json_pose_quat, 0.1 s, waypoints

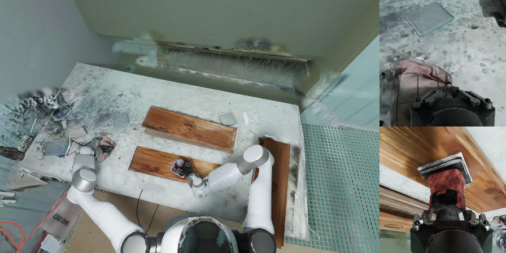R 447 82 109, 68 42 -60, -53 85 0, 64. L 609 576 17, 51 -18 -84, -33 -94 0, 11. Camera 55 40 1355, 47 -2 -88, -3 -100 1
{"right": {"position": [0.447, 0.082, 0.109], "rotation": [0.430, -0.247, 0.860, 0.121], "gripper": 0.064}, "left": {"position": [0.609, 0.576, 0.017], "rotation": [0.048, 0.946, -0.163, 0.276], "gripper": 0.011}}

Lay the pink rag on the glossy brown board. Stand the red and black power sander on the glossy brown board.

{"right": {"rotation": [0.432, -0.247, 0.859, 0.125], "gripper": 0.023}, "left": {"position": [0.606, 0.577, 0.013], "rotation": [0.046, 0.948, -0.162, 0.270], "gripper": 0.000}}
